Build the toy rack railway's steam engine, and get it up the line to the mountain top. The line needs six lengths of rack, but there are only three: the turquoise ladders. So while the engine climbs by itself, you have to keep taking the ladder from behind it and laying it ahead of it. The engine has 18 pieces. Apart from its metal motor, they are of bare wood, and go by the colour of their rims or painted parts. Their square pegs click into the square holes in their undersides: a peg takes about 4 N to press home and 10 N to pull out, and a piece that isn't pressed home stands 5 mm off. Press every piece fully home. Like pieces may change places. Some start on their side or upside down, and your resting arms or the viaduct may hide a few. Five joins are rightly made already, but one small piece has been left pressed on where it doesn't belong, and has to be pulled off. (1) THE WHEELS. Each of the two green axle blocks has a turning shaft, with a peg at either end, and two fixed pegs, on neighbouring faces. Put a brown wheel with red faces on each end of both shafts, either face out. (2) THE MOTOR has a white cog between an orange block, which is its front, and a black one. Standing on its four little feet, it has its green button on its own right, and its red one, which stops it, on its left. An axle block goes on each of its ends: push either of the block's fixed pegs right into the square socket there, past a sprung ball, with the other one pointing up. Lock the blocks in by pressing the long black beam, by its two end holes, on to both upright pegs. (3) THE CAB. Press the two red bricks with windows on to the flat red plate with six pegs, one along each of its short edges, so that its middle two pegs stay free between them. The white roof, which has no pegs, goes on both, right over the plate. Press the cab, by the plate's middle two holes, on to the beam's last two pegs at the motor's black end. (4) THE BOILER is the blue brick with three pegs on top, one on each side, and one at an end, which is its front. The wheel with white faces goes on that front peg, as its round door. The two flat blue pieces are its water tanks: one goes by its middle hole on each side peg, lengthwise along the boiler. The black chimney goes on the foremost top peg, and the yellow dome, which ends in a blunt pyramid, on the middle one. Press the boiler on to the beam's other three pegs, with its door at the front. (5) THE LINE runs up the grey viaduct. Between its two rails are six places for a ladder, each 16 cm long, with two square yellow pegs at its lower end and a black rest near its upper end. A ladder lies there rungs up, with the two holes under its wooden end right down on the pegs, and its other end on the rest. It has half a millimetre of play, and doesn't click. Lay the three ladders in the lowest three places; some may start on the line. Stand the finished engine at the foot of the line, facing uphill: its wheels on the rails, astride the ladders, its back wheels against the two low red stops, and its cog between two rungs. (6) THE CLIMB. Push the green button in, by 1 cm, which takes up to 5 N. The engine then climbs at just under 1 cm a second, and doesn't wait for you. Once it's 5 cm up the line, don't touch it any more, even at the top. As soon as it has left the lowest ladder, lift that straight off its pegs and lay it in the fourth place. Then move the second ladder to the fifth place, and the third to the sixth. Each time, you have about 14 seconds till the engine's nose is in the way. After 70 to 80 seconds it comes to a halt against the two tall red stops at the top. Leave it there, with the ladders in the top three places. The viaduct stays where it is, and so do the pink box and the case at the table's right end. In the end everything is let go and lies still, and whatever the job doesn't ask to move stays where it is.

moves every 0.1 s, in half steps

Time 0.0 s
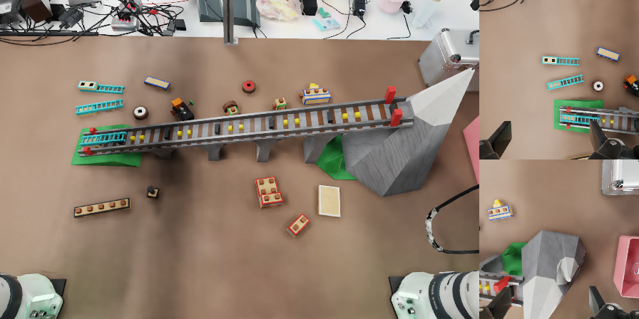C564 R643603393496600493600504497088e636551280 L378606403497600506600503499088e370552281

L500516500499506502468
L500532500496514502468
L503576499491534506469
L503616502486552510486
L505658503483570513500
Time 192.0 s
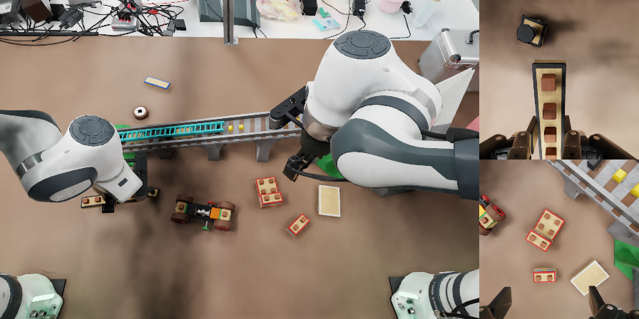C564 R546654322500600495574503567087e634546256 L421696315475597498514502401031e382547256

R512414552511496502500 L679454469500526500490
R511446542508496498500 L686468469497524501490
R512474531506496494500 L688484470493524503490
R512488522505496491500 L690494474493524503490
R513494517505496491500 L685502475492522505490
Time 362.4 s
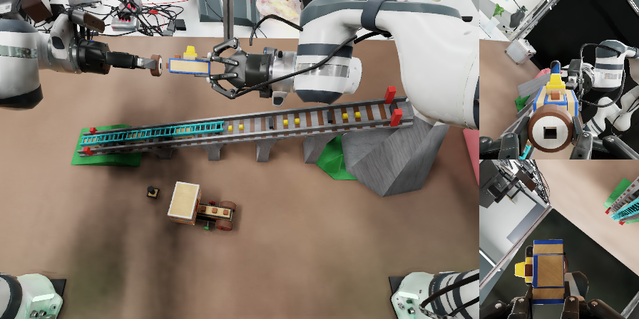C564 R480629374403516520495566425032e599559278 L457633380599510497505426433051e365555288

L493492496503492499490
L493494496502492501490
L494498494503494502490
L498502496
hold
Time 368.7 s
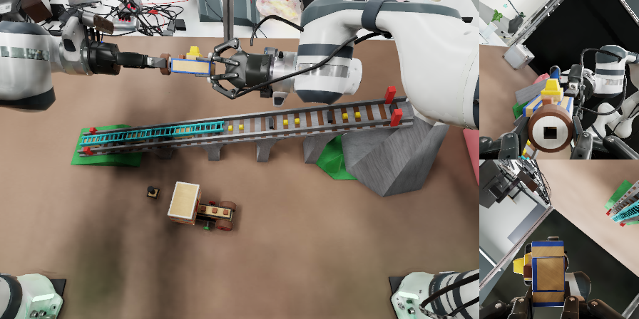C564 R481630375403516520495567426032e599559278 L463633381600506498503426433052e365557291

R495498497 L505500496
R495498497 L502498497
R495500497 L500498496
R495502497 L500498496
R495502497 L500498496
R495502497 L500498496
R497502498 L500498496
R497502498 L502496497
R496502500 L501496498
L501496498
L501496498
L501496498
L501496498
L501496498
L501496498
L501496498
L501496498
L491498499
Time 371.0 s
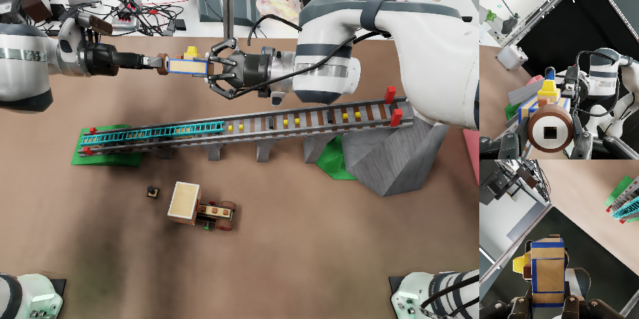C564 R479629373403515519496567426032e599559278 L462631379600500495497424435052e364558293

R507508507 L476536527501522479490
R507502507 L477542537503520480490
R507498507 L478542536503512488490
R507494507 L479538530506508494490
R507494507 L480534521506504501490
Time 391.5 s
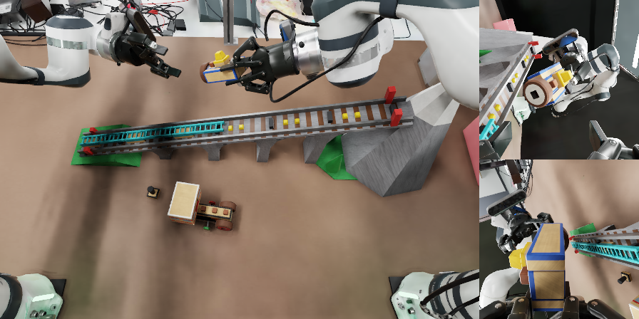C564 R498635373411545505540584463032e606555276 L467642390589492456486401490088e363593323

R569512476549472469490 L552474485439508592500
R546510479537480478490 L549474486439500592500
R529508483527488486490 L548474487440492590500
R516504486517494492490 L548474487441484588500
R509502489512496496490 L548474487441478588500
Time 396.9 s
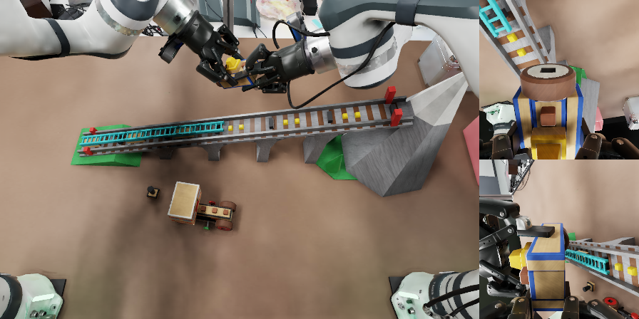C564 R506637370417555505554583485032e612552273 L508640379571567478535494594064e394566298

L501498498498500499460
L501498498498500499460
L501498498498500499460
hold
hold
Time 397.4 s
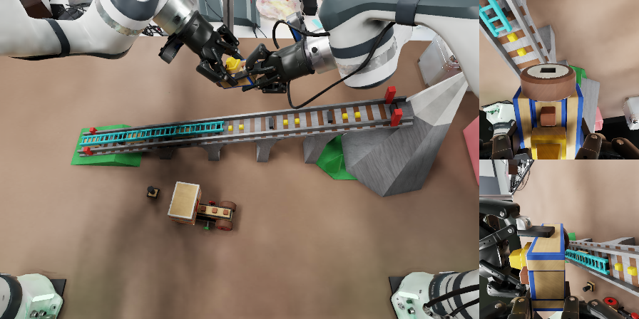C564 R506637370417555505554583485032e612552273 L508640379571567478534494594064e394566298

hold
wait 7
R502498501502500501526
R502498501502500501526
R502498501502500501526
R503500499502500501518
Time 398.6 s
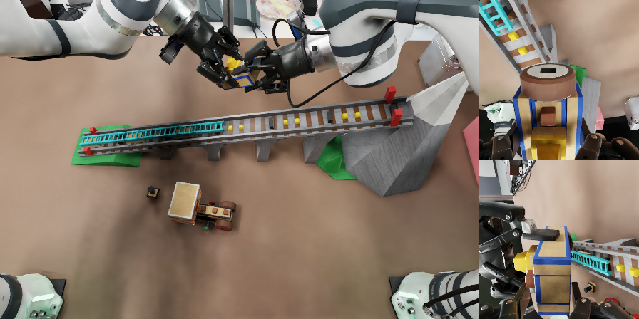C564 R506636371416555505554583486055e612552273 L508640378571567477535495594064e394566298

R502504497500500500506 L498498503
R503506495 L497496505
R503506495 L497496505
R503506495 L497498505
R503506495 L498498503
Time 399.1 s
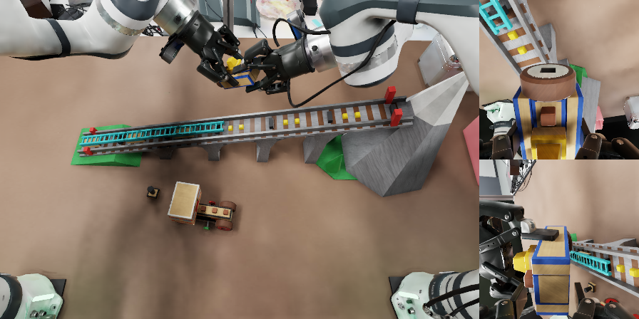C564 R506636370416555505554583486058e612552273 L508640379571566477535495594064e394566299

R502504497
R502502497
hold
R510492499
R520484498
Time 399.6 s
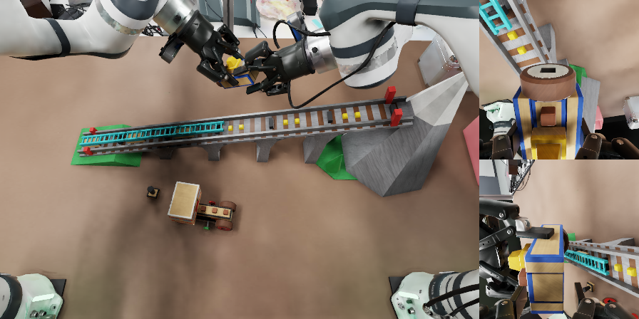C564 R506637370417555505554583486058e612552273 L508640379571566477535495594064e393566299

R540470496
R558458494
R575444492 L491496495503504502490
R586432490 L485492491507510504490
R590416487 L483500463519528507490
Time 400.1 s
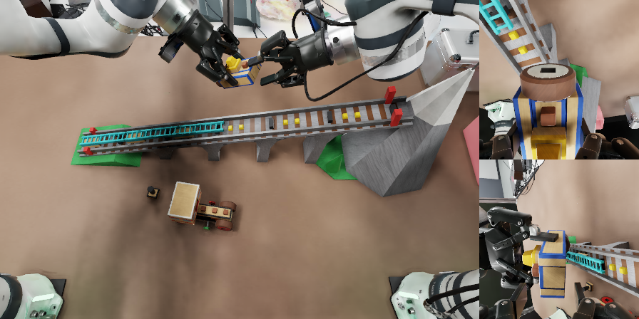C564 R516629372416554507553584488058e620549270 L508639378571566476536495593064e394566298

R592404488494498499500 L482512437533546511490
R583406488493498500500 L484530408546566517490
R572414490493500500500 L488544387552578518490
R553440490494500499500 L488554375555586517490
R537464490492500498500 L484558373554590515490
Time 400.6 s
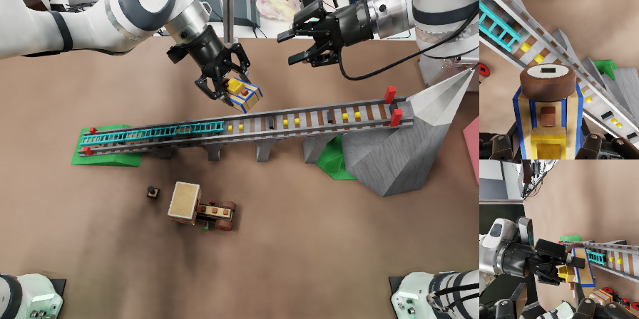C564 R529612372416553507552585488058e633547264 L508645363554578468571478567064e396564295

R521488489493500496500 L478560376553592514490
R512500491493500496500 L472560382551594513490
R509506494493500496500 L466558387547596512490
R508506495493500496500 L463556393545598511490
R508504495493500496500 L460554400541598509490
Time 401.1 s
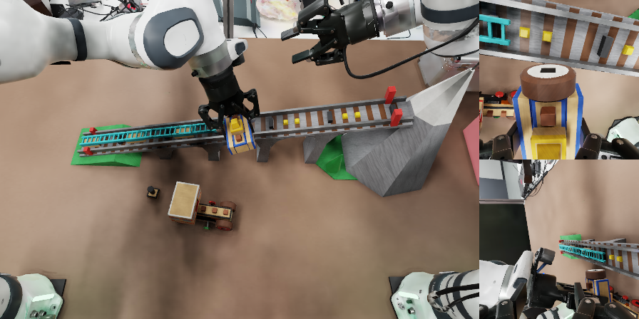C564 R530611371416553507552584488058e634547262 L507656342530589466595472510064e399562290

R507502497493500496500 L457552405541600509490
R505500496495500497500 L454550411537602509490
L454546415536604510490
R500496500 L453544420531604510490
R497496501 L455542425531604510490
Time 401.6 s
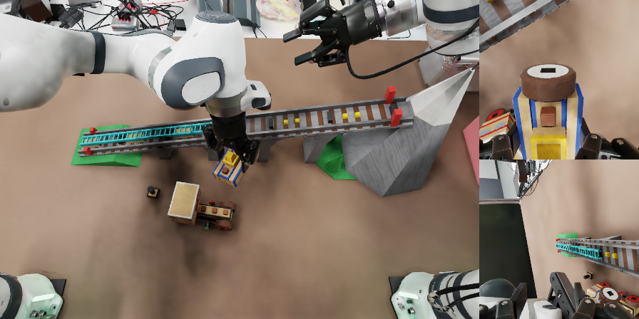C564 R531612371417555505554583485058e635547262 L503666326506596472583479448064e402561286

R496496500 L453540431527606510490
R494498501 L451540435526606511490
R494498501 L451538442523606512490
L451538446522606514490
L452540452519604514490
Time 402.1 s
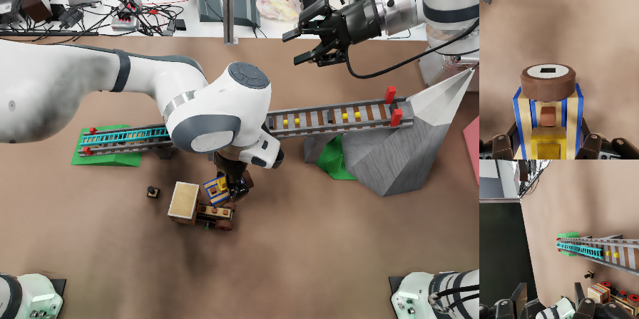C564 R531611370416555505554583486058e635547262 L498675313486598485536491407064e404561283

L455540456517602515490
L457544467515588514490
L462546474512576512490
L471542487509554508490
L480536495507538504490
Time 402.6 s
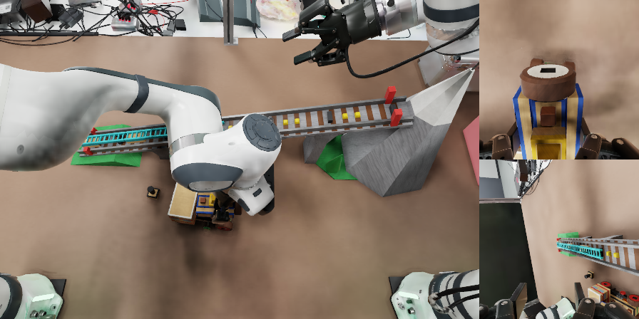C564 R531611370416555505553583486058e635547262 L492683307474597498495497400064e406561280

L490526501506526501490
L497516505506520499490
L501510506505516496490
L502506504505516496490
L501504506507514497490
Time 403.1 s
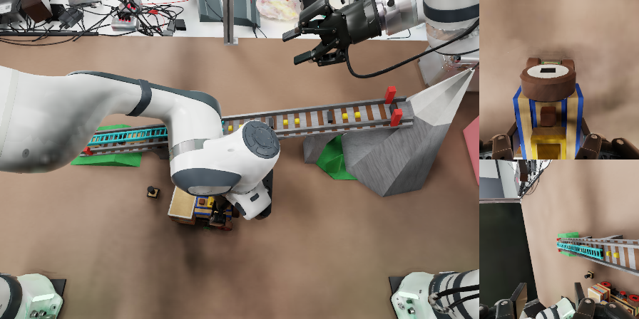C564 R531611370416555505553583486058e635547262 L491685307474597500490497401064e407561281

L500504504506514499490
L499504502504510498490
L499500497503508499490
hold
L497496501
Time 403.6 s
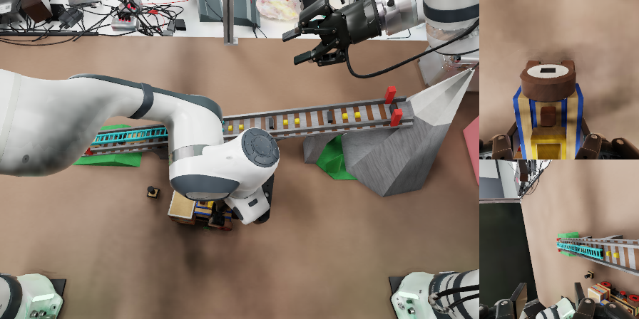C564 R531611370416555505554583486058e635547262 L491686307475597503484499401064e407561281

L496496502
L496496502
L496496502
L496496502
L497496501
L497496501
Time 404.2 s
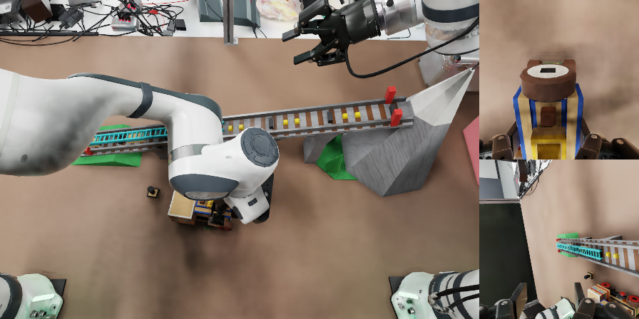C564 R531612371417555505554583486058e635547263 L491686307475597503484499401064e407561281

hold
hold
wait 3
L501510498
L500520500
L500532500
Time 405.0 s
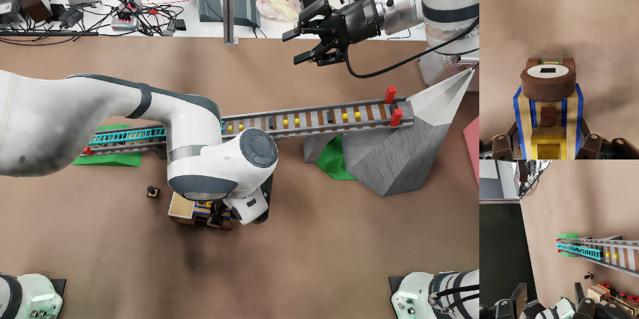C564 R531612371417555505554583486058e635547263 L490686307474597504484500401064e406561280

L501542503
L502544504
L504544505
L503542507
L505538508
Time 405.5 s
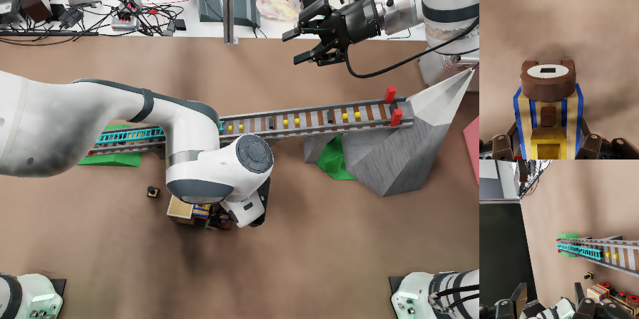C564 R531612371417555505554583486058e635547263 L489691307475597504482499402064e407562281

L506534506
L509532505
L509528505
L509526505
L509522505500494500490
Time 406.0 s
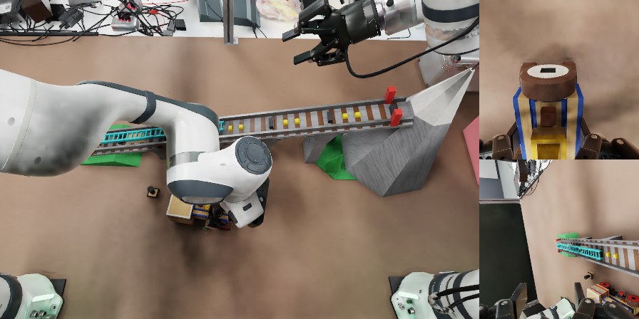C564 R531612371417555505554583486058e635547263 L489693307475597503482499402064e408562283

L510520504500494500490
L510520504501494498490
L510518504501494498490
L508518502
L506512501
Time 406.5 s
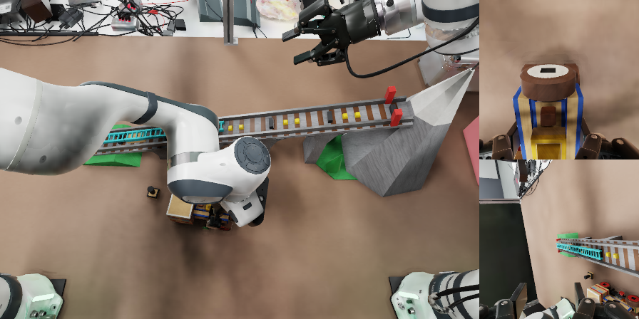C564 R531612371417555505554583486058e635547263 L489695308475597503484499401064e408563283

L507506500
L507502500
L507498500
L507496500
L506496499
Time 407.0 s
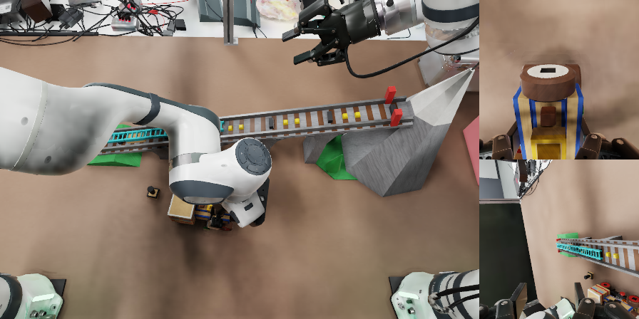C564 R531612371417555505554583486058e635547263 L490696308476597503485499401064e409564284

hold
hold
hold
hold
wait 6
L497510498
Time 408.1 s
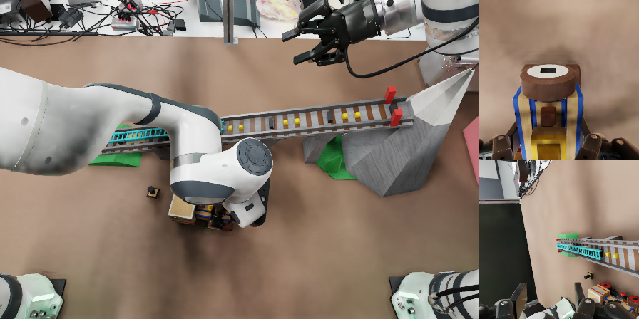C564 R531612371417555505554583486058e634547263 L490696308475597503485499401064e409564284

L496522495497500501490
L495534492
L496542491494500501490
L496546488
L494552487
L494550487
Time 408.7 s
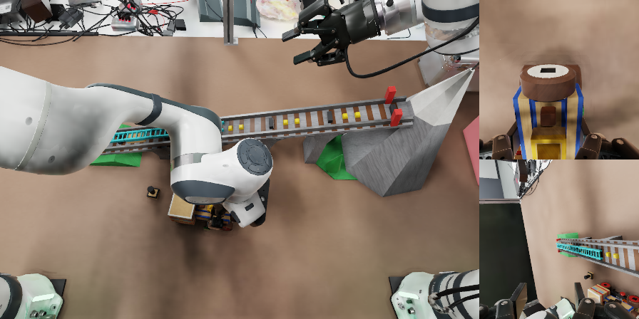C564 R531612371417555505554583486058e634547263 L490697308475597503485499401064e409564284

L494548487
L494546487
L494544487
L498530492
L500518496498500499490
L502508497501500498490
L504498500
L504498500
L504498500
L504498500
L504498500
L504498500
L504498500
L504498500
L504498500
L504498500
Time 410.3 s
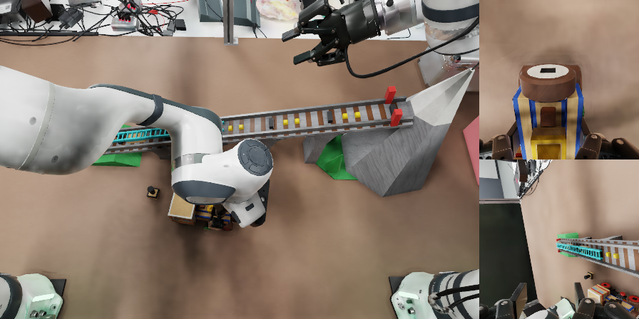C564 R531612371417555505554583486058e634547263 L490697308475597503485499401064e410565285

hold
hold
hold
hold
hold
hold
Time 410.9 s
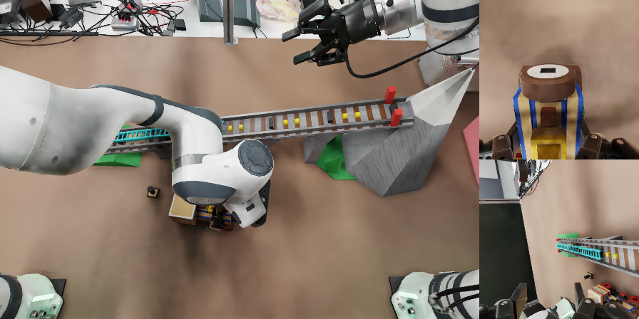C564 R531612371417555505554583486058e634547263 L491697308475597503485499401064e410565285

L499500502501500498524
L499500502501500498524
L497500501500500500524
L496500500500500500517
L492502498
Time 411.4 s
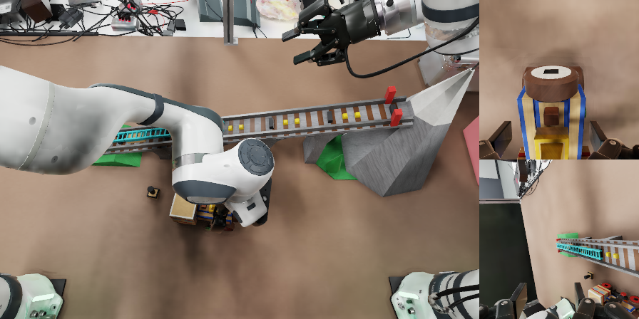C564 R531612371417555505554583486058e634547263 L492697308476597503485500401087e410565285

L490504496
L490504496
L490504496
L490504496
L492502498
L494500499
hold
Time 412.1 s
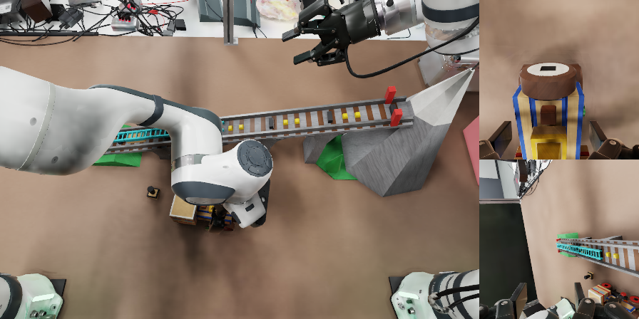C564 R531612371417555505554583486058e634547263 L491698308475597503485499401087e410565285

L503486499
L507474497
L514450497
L518430494
L518406494499500502468
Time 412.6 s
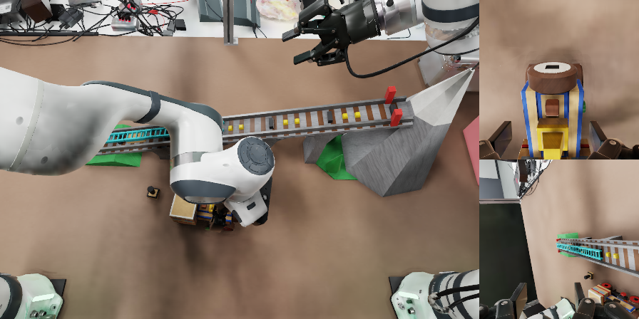C564 R531612371417555505554583486058e634547263 L492692308476597505485501401087e408563283

L516390493497500501468
L477394507493502496469
L436406519490504489486
L378442538489506484500
L335472546492506479500
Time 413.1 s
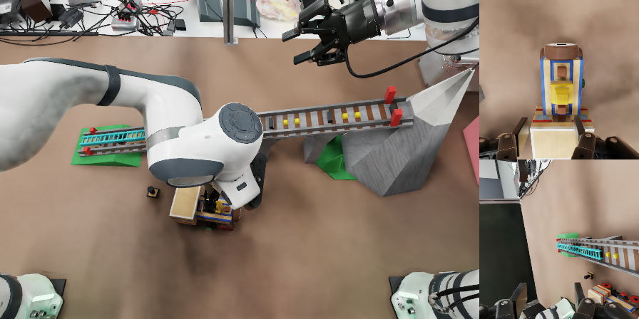C564 R531612371417555505554583486058e634547263 L485676313481598503485500401055e398555274

L312506549494506475500
L305526546498506477500
L319544541499506478500
L338556538499506478500
L382564528500506481500
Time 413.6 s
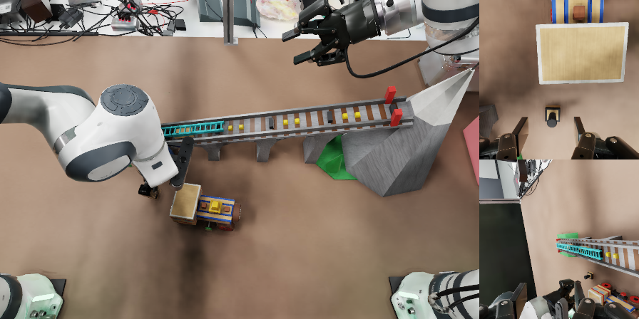C564 R531612371417555505554583486058e634547263 L451684323494600501483500401055e384547259

L417566520499506483500
L461554509498506487500
L491540504496506491500
L511524502497506493500
L518514504497504493500
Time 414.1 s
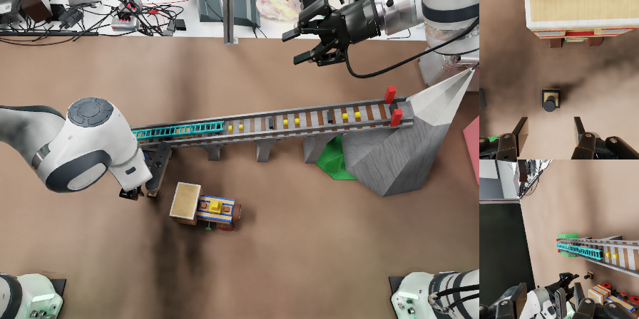C564 R531612371417555505554583486058e634547263 L440693324498600502483502402055e383547259

L519508507496504495500
L517506506496504495500
L517504506496504495500
L517504506496504495500
L517504506496504495500
L516504505496504495500
